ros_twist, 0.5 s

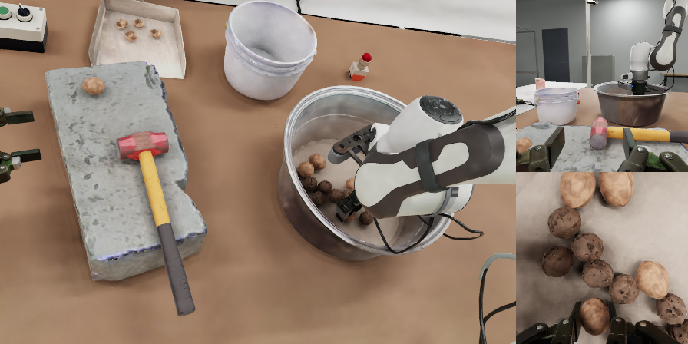R 383 -453 18, -1 0 -100, 52 -85 0, 32. L 420 140 197, 24 -97 0, -97 -24 0, 66. Camera -18 11 847, 49 -28 -83, -12 -96 25

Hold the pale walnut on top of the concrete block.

right_twist: {linear: {x: 0.000, y: 0.032, z: 0.124}, angular: {x: 0.00, y: 0.00, z: 0.00}}
right_gripper: {position: 0.000}
left_twist: {linear: {x: 0.012, y: -0.047, z: 0.016}, angular: {x: 0.00, y: 0.00, z: 0.00}}
left_gripper: {position: 0.066}
